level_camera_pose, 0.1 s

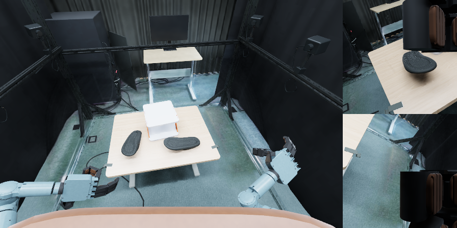R 453 625 403, -21 70 68, -97 -9 -22, 144, tips -79 -43 124, -126 -204 92, -101 -217 86, -14 -82 62, 5 -92 53. L -381 706 304, -35 46 82, 93 12 34, 147, tips -81 47 121, -118 210 87, -92 222 82, -12 82 61, 8 92 53. Base. Camera 960, 0 68 73, 100 1 0
R613656351479570568403491478144t500500500i500500500m500500500r500500500l500500500 L405676326465546582593512534147t500500500i500500500m500500500r500500500l500500500 B500500500

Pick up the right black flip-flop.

B510504496
